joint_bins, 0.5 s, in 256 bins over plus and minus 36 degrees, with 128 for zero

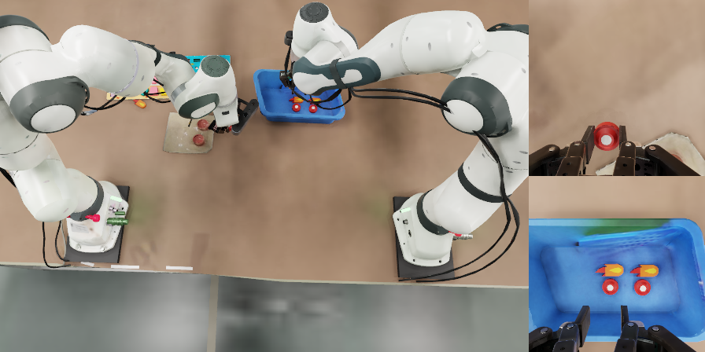R joints 47 13 0 -125 0 139 47, 383 -116 128, 0 0 -100, 0 -100 0, 37. L joints -56 15 0 -138 1 154 65, 282 116 55, 0 0 -100, -86 50 0, 29. Camera -255 -27 1190, 30 1 -95, 4 -100 0

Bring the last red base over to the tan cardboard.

128 128 128 128 128 128 128 108 127 147 129 130 128 144 128 1
